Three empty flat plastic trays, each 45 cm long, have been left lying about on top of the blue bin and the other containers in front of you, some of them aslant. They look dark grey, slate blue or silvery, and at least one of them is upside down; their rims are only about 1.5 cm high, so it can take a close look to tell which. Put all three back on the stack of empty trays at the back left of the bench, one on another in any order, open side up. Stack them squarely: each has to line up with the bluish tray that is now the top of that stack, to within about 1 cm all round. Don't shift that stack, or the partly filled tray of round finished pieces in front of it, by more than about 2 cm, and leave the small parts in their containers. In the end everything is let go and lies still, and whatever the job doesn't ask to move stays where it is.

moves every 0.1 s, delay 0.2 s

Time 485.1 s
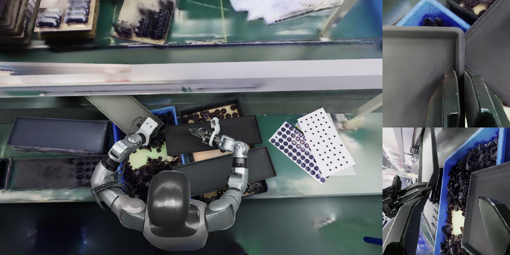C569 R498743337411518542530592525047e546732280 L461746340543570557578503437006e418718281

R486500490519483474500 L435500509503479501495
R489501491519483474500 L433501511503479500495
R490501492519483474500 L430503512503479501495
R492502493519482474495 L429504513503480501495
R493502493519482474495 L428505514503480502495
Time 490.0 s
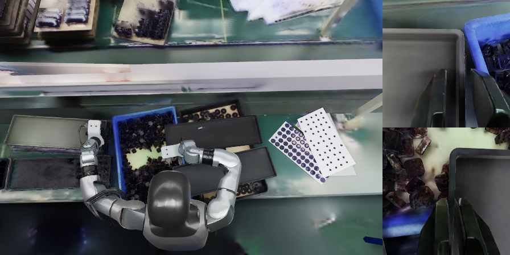C569 R485767318467594509486486598004e536713296 L400758347504567575600501494021e413720271

R499502497 L501502499
R499502497
R499502497
R499502497
R499495498 L500494500500500500505
R499488498 L500487500500500500505
R499477498 L499472494
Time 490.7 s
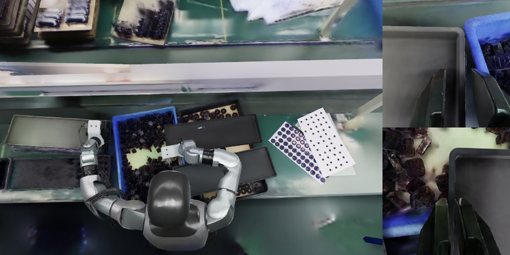C569 R485767318467594508486486598005e536713296 L401758347504567574600501494022e413720270

R500468502 L497459490
R500471503 L497461478
R501478502 L497469470
R501487502 L498474466
R501491503 L500472470504501498500
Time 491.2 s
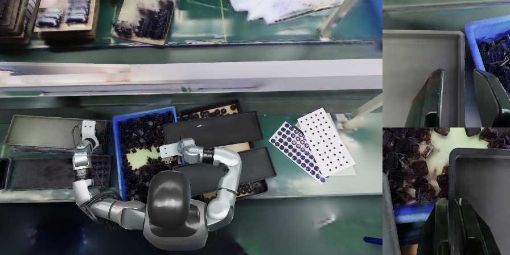C569 R484759317467594507484487598005e535709297 L398749340503570572600502495025e410714265

R500493503 L500474473505501498500
R500494503 L498473476507501498500
R500494503 L496478481506501499500
R500494504 L494483485505500501500
R500495503 L496488494503500502500
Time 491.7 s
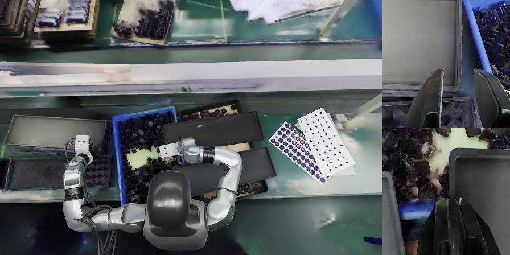C569 R484758317467594506484488598005e536708297 L397744323505571571600498495025e407711250

R501497502 L497494497
L498496500
L498497500
L498498499
L498498500
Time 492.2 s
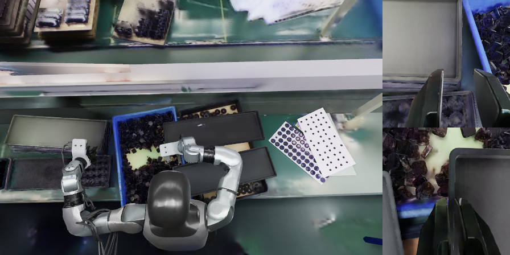C569 R484756317467594507485487598005e536707298 L397741321505569573600499494025e407712246

L498499500
hold
hold
hold
hold
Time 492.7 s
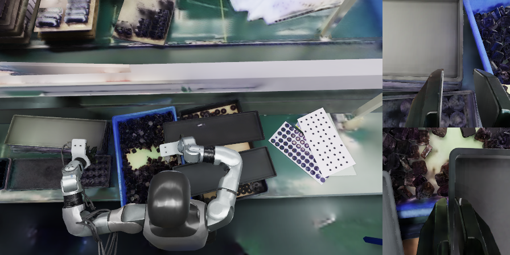C569 R484756317467594507485487598005e536707297 L396741321504569573600500494025e407712246

hold
R504496495501496500497 L506501498501506499500
R507491490500491500497 L512502497502512499500
R514491479500480500497 L529502494503522499500
R518494470500472500497 L543503492504530498500
R523499466500468500497 L553502489506535497500
R521502464500466500497 L557502488506536497500
